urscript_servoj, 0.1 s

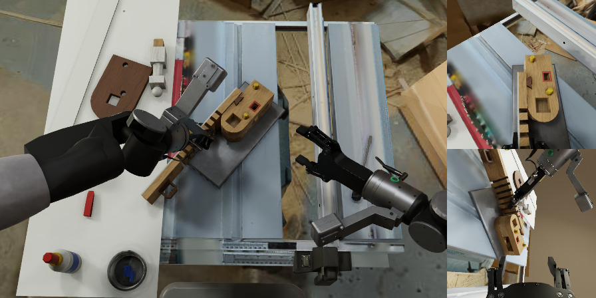R joints 97 77 -126 -120 -1 -4 -3, 439 -113 154, 61 70 -37, 42 10 90, 69. L joints -103 36 127 -98 -114 25 16, 510 76 55, 41 -33 -85, -62 -78 0, 17. Camera 172 32 909, 33 0 -95, 1 -100 0
servoj([1.6950, 1.3443, -2.1919, -2.0943, -0.0172, -0.0709, -0.0495]) # right
rq_move(4) # right
servoj([-1.7954, 0.6239, 2.2116, -1.7026, -1.9949, 0.4420, 0.2824]) # left
rq_move(193) # left

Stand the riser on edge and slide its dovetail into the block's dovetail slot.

rq_move(0) # right
servoj([-1.7888, 0.6121, 2.2132, -1.6953, -2.0091, 0.4467, 0.2967]) # left
rq_move(255) # left
